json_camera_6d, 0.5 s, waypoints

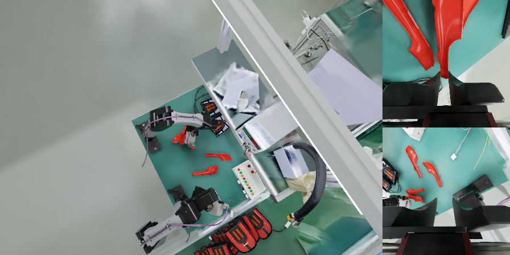R 47 334 995, 35 8 93, -27 96 2, 41. L -13 -24 1233, -38 15 91, -90 -28 -33, 20. Camera 1252, 0 -23 -97
{"right": {"position": [0.047, 0.334, 0.995], "rotation": [0.897, 0.254, -0.361, -0.265, 0.964, 0.018], "gripper": 0.041}, "left": {"position": [-0.013, -0.024, 1.233], "rotation": [-0.206, 0.947, -0.244, -0.900, -0.282, -0.333], "gripper": 0.020}}

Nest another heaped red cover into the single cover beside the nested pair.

{"right": {"position": [0.046, 0.334, 0.994], "rotation": [0.897, 0.253, -0.361, -0.264, 0.964, 0.018], "gripper": 0.042}, "left": {"position": [0.034, 0.017, 1.166], "rotation": [0.366, 0.927, -0.075, -0.930, 0.362, -0.070], "gripper": 0.000}}
